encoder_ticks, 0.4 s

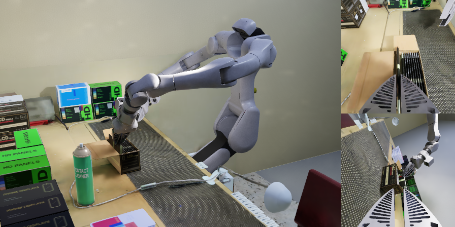R joints -80 -66 -27 -80 -24 59 -5, 497 -156 137, 47 87 -16, 37 -3 93, 22. L joints -2 41 97 -67 -43 19 -58, 645 87 130, 13 -56 -82, -99 -14 -6, 8. Camera 950 1628 829, -32 -88 -34, -94 34 0
1138,1301,1745,1142,1779,2719,1995,22,2029,2514,3153,1281,1559,2265,1390,8

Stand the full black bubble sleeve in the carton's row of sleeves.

1221,1250,1656,1084,2107,2574,2292,5,2046,2526,3158,1260,1567,2255,1421,3
